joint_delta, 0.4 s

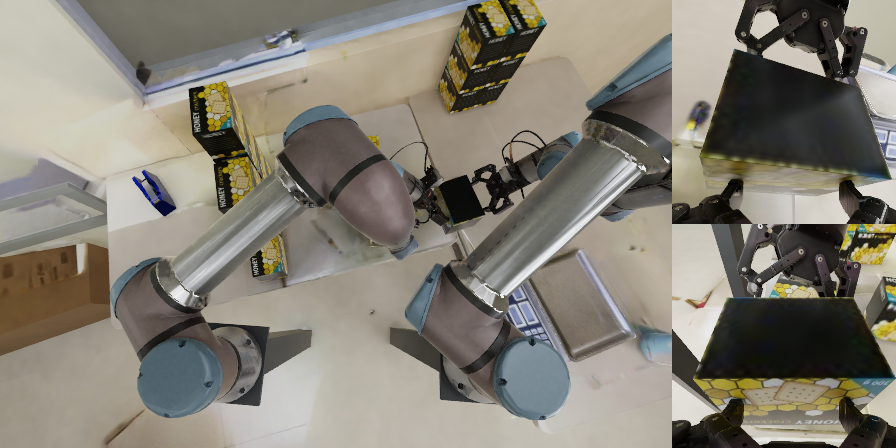R joints 51 -33 104 -126 -71 26, 460 -404 183, -17 60 -78, 96 27 -1, 88. L joints 40 -16 92 -200 -118 -174, 427 -301 176, -10 -67 -74, -91 -25 34, 88. Camera 83 1 1175, 29 4 -96, -1 -100 -4

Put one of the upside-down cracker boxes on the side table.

R488532447533492486500 L488531427532505490500
